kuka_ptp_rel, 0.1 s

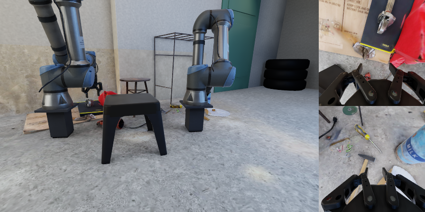R joints -107 -123 -149 20 108 -47, 361 -564 95, 38 21 -90, 52 -85 2, 47. L joints -88 -82 -154 -31 93 -41, 276 290 172, 5 5 -100, 68 -73 0, 84. Camera -930 -75 416, 96 -10 -26, -11 -99 0

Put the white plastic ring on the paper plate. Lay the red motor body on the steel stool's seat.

R: PTP_REL {A1 5.27, A2 1.81, A3 -0.65, A4 -2.77, A5 -3.23, A6 3.74}
R: GRIP(47.6)
L: PTP_REL {A1 -4.48, A2 0.48, A3 -1.30, A4 0.38, A5 0.05, A6 -7.05}
